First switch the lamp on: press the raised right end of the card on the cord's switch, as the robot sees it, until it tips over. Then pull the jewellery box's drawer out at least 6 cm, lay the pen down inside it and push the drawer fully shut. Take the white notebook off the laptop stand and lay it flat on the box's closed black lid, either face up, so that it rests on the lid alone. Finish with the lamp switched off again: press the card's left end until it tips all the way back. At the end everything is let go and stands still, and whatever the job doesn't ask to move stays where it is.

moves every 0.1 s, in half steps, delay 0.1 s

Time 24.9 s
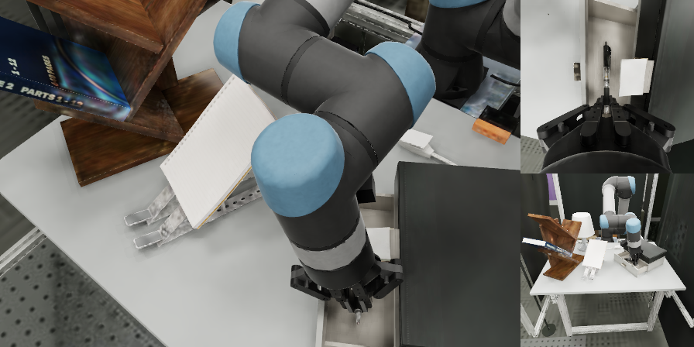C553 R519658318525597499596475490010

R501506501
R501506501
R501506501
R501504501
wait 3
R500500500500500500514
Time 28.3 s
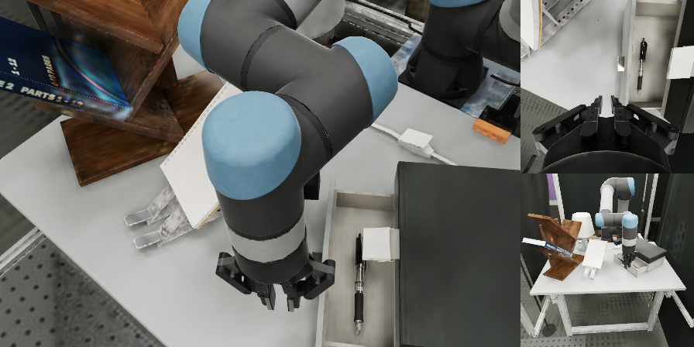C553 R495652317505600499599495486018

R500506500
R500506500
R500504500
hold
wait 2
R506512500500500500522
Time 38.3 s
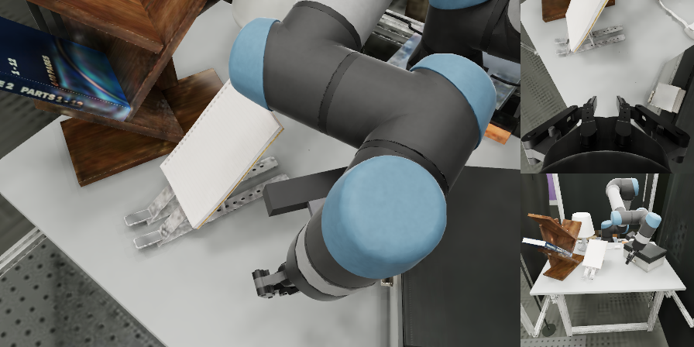C553 R501647322480593530597514521040

R498492524492546529500
R498492524490546531500
R499490525489548532500
R498492524487548533500
R496490525485548533500
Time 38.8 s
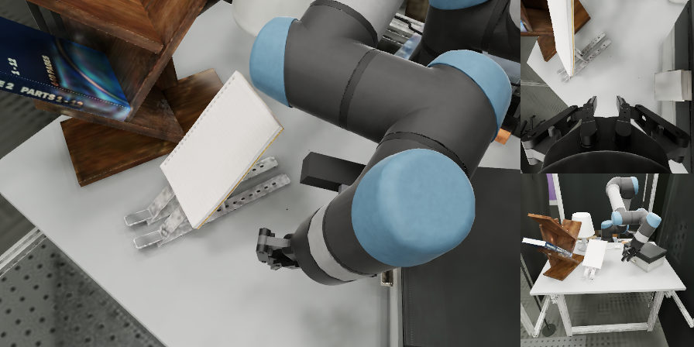C553 R499646327469589533591537483040

R498490527485548533500
R498488527483548535500
R499488525482550536500
R499488525480548537500
R500488527477548537500
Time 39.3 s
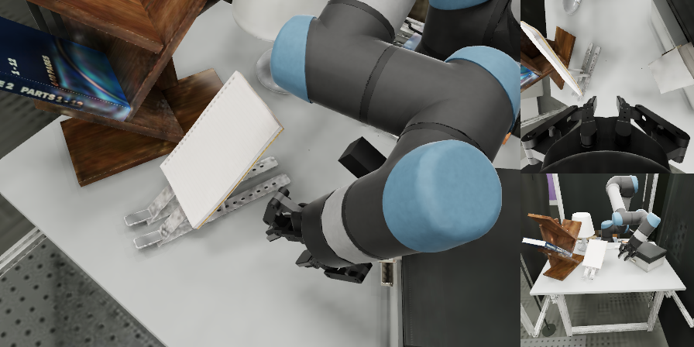C553 R498645333459584536564555446040

R500486527477546537500
R500486527476546539500
R500484527474546537500
R502484528473546539500
R502484528470544538500
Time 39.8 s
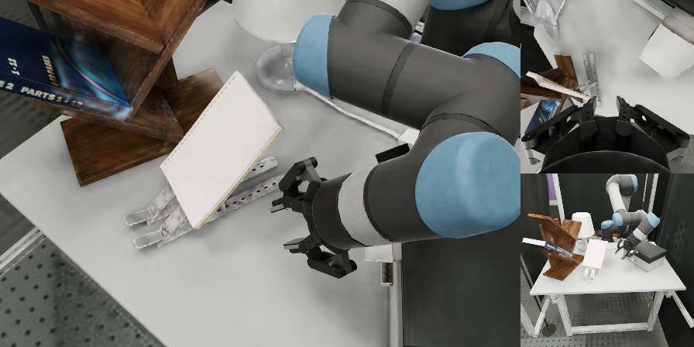C553 R497642339449577538523555419040

R503484527472542540500
R503484527470542538500
R503482527470540538500
R503482527467538538500
R503482527467536538500
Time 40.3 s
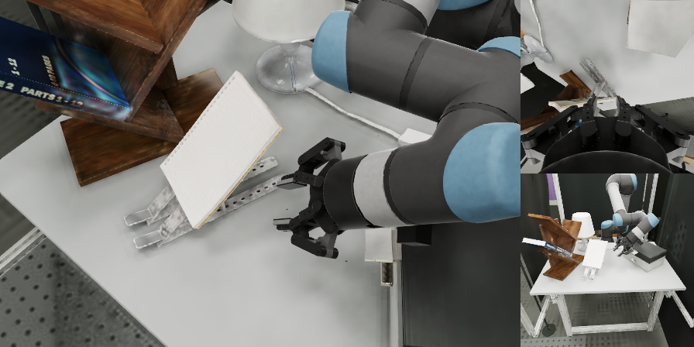C553 R497639345439568540480535409040

R505482526466536537500
R505482526467534536500
R506482524467532536500
R507484526467532536500
R507484526466530534500
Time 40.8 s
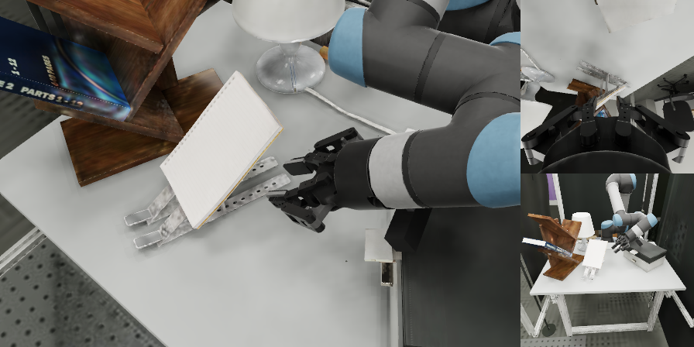C553 R497636350431560541450502414040

R506482524466528534500
R508482523468526533500
R509484522468524533500
R509484522469522531500
R508484520471520530500
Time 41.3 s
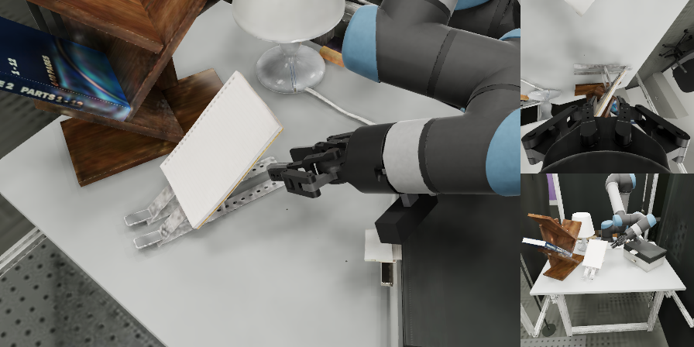C553 R498632355425552542437467430040

R508484520471520527500
R508486520472518526500
R506486519474516524500
R508488517475514523500
R508488514476512522500
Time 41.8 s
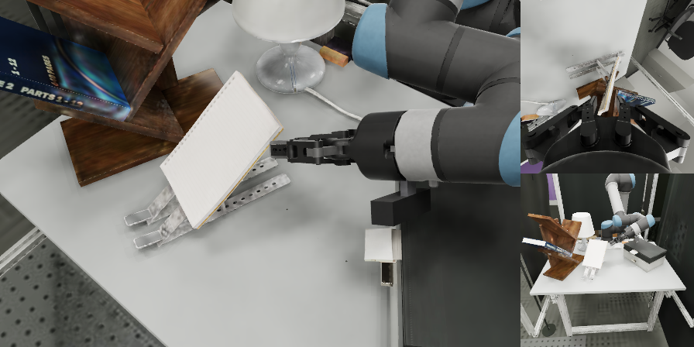C553 R499630359422545542438441448040

R508488514479512519500
R507488513481510518500
R507490513484508515500
R507492510485506514500
R507494510488506511500
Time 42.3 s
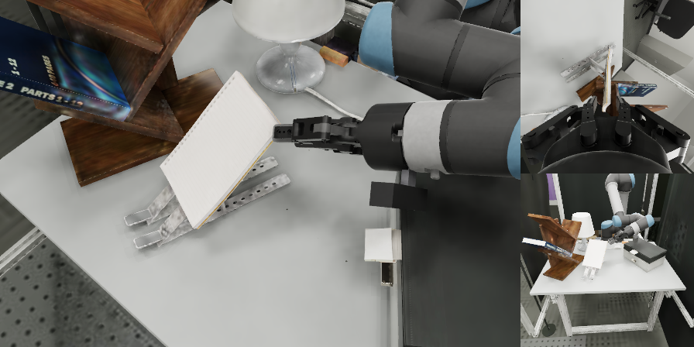C553 R500628362419541542443427462040

R507494507490504509500
R505496506493504507500
R504496504496502504500
R503498503
R503498503
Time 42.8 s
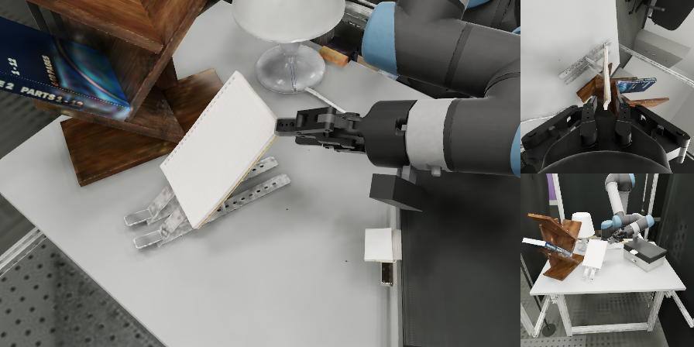C553 R500627363419539543446423467040

hold
hold
hold
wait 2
R491504502
R471514513
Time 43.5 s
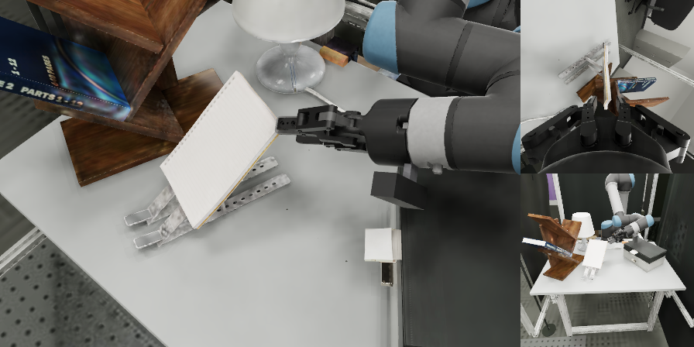C553 R500627363418539542446422468040

R454522524
R458524525
R477516513
R493508504
R499504501
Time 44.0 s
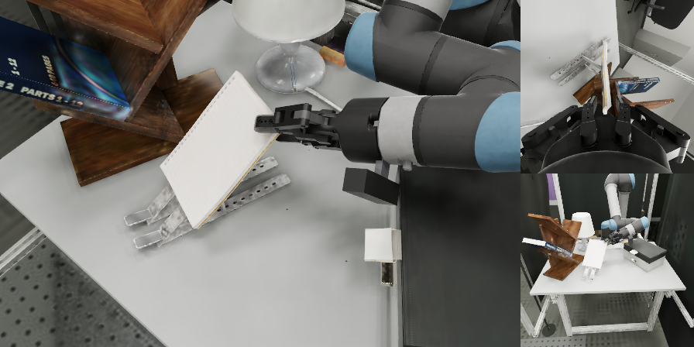C553 R494630367418539542446422468040

R499504501
R499504501
R497504500
hold
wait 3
R500500500500500500460
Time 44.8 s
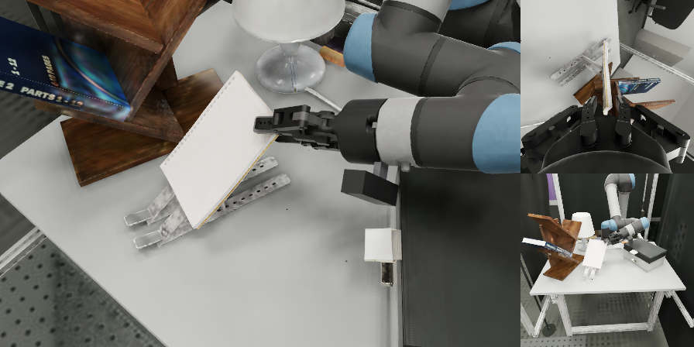C553 R493630367418539543446423468040

R500500500500500500460
R500500500500500500463
R500500500500500500478
R500500500500500500489
R500500500500500500489
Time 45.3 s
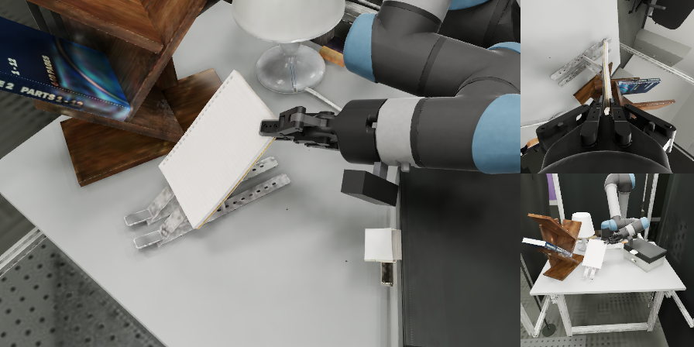C553 R493630367418539543446423468011

R500500500500500500489
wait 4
R497488497
R493476495
R490468495
R490468495
R494480497
R499488499
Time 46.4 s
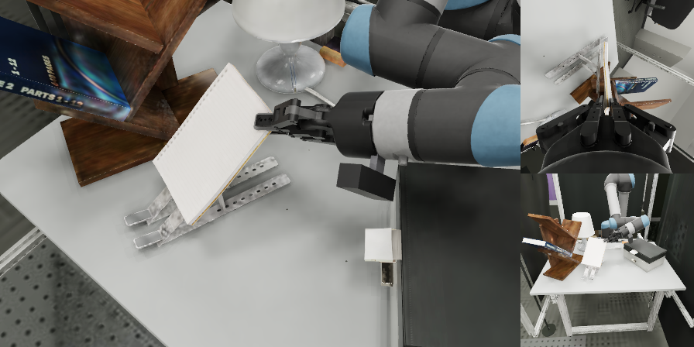C553 R492626366419539543446423467011

R500496500
R500496500
R500496500
R500496500
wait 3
R500498497497500500490
R499498490496502498490
R498496480492502497490
R496494469489504497490
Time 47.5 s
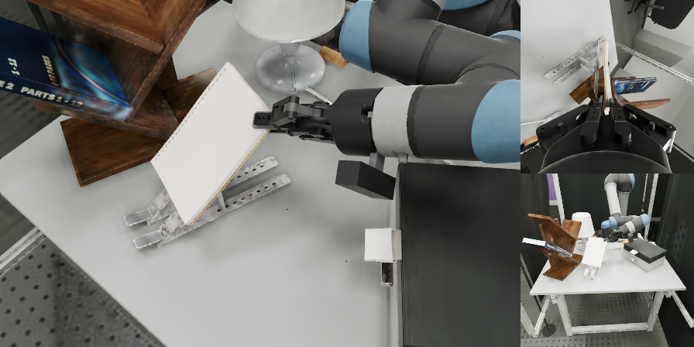C553 R491625364419541542445422470011

R496494460485506495490
R496492452483510494490
R498490448481512491490
R501488445479514492490
R506484445478518491490
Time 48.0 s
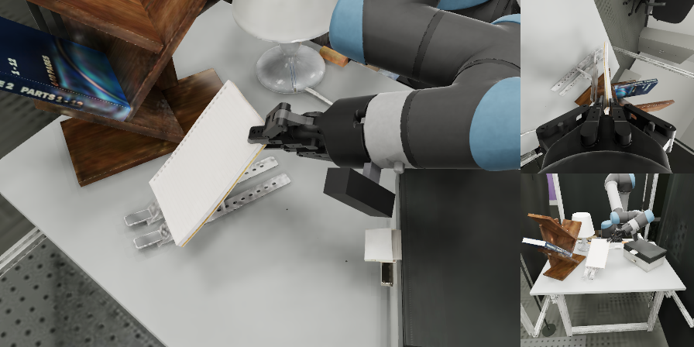C553 R491622354425551542439422485011

R513480447476522489490
R522474450476526489490
R529468454476528489490
R535464462479530489490
R541458468481532491490
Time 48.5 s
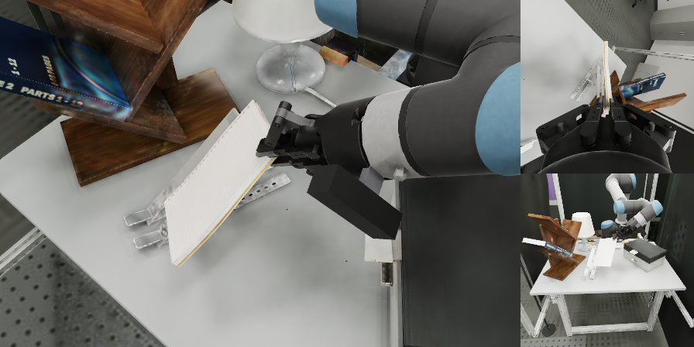C553 R495614344439565545433427513011

R548456478482536492490
R553450484485538492490
R558448492488538492490
R561446498489538494490
R562446505492538497490
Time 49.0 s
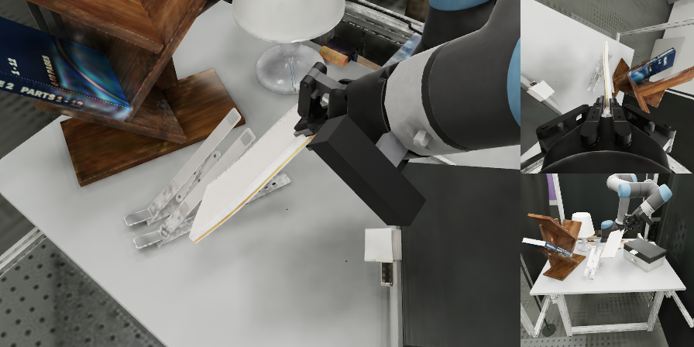C553 R508602341457574552437434541011

R563444510494538497490
R562446514497536497490
R560450515499534499490
R553456516500530500490
R546462515501526501490
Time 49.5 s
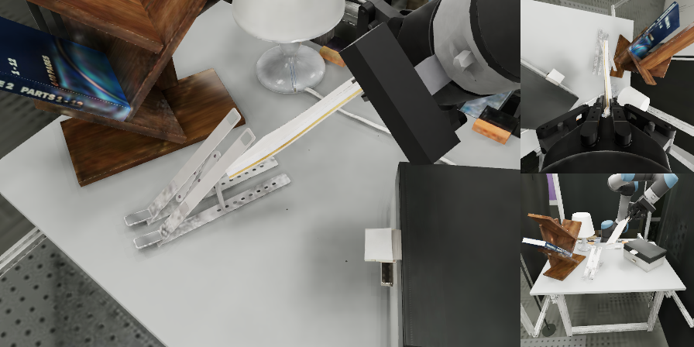C553 R521588345474576559450437559011

R536470513501520499490
R529478508501516499490
R518490505501510499490
R508498500
R501504499
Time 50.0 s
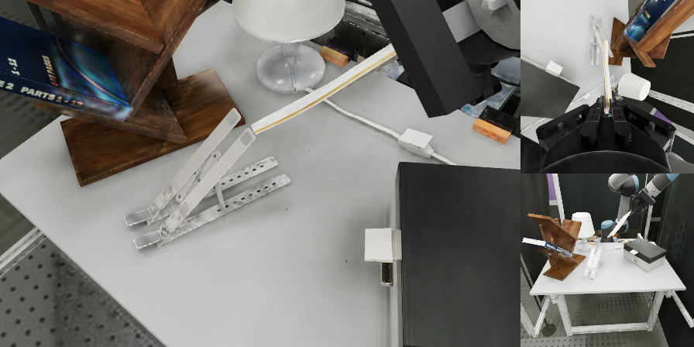C553 R527583347481576562457437564011

R500504497
R500506497
R500506497
R500506497
R500504497
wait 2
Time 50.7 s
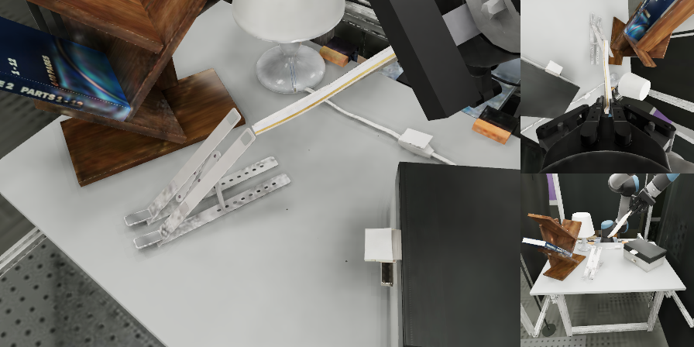C553 R527583347481576563457436564011

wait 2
R501508499501504499490
R507526493503516494490
R516552488505534490490
R525572480509552486490
R532586473518568484490
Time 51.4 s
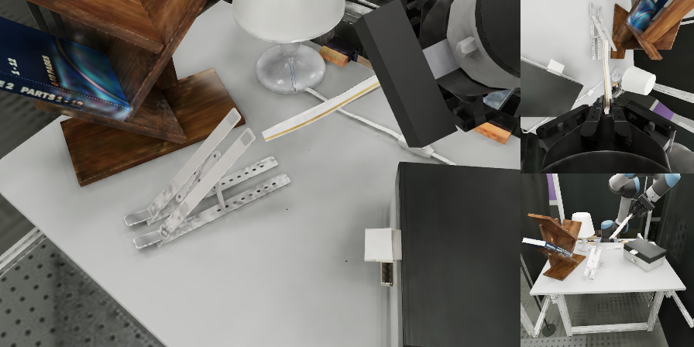C553 R530591345497574567466436569011

R537592463526582481490
R537592455533590483490
R535586443542596483490
R528576433552596485490
R519568426559592487490
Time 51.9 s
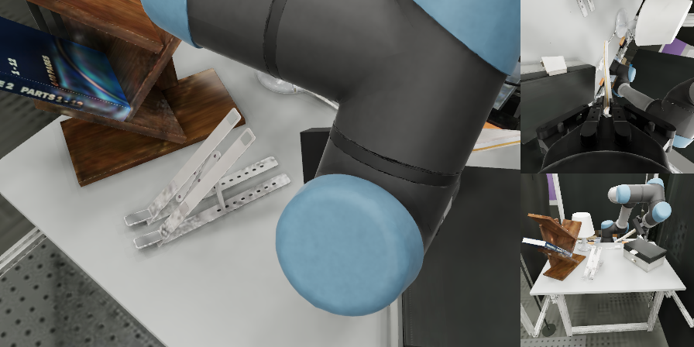C553 R539612334555551566503419559011

R507562422561584487490
R497556423559572487490
R490546430553560489490
R487536444541544492490
R489522467527528494490
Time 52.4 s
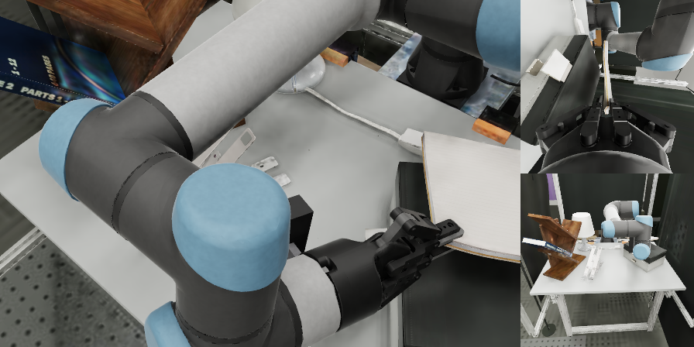C553 R539624318589520542516402512011

R492510486513512496490
R496502498
hold
hold
hold
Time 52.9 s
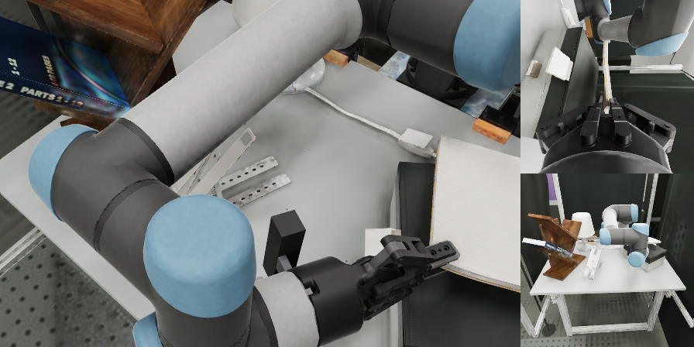C553 R538625316591516538515401506011

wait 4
R500512500
R500540500
R500550500
R500534500
R500512500
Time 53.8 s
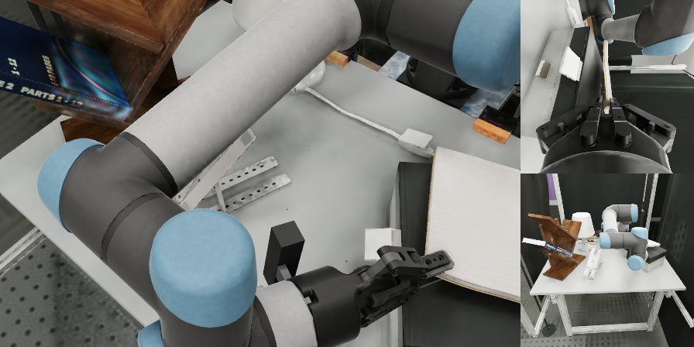C553 R538631316591516538515401506011

R500504500
R500504500
R500504500
R500504500
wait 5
R504504502494500514519
R508506503489500526519
R503510500484500536519
